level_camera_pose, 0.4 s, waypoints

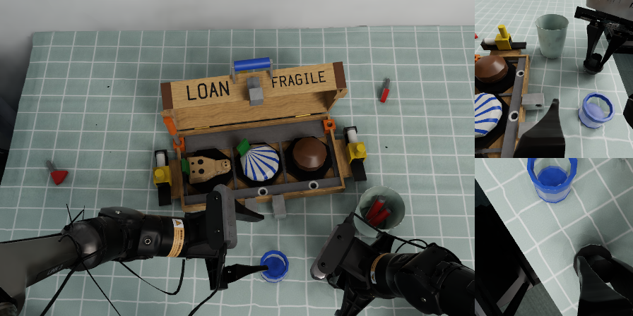R 145 810 127, -30 94 18, 51 0 86, 22. L 8 758 167, 85 53 5, 6 1 -100, 73. Camera 849, -3 93 38, 100 3 0
R536702282470594518551500586022 L502689292585553505506501400073

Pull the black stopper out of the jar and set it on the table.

R536704282470594518551500586000 L512686319566564540549505413075
